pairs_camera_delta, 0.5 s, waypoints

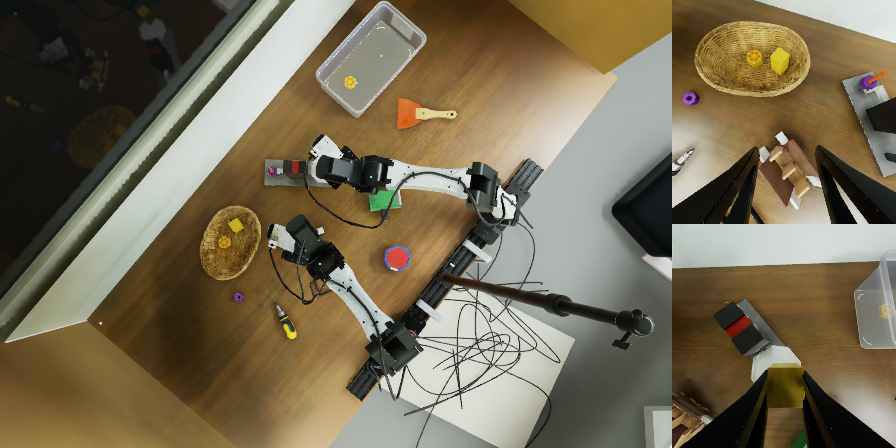R -25 -173 1266, -43 -33 84, 66 -75 5, 28. L -134 44 1274, -54 -13 83, 31 -95 6, 53. Camera 1424, 0 -6 -100

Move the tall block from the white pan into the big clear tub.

R: position x=+79 y=-199 z=-16 rotation rx=+5.3 ry=-3.9 rz=+0.6 grip=-28 | L: position x=+0 y=+0 z=+0 rotation rx=+0.0 ry=+0.0 rz=+0.1 grip=+1
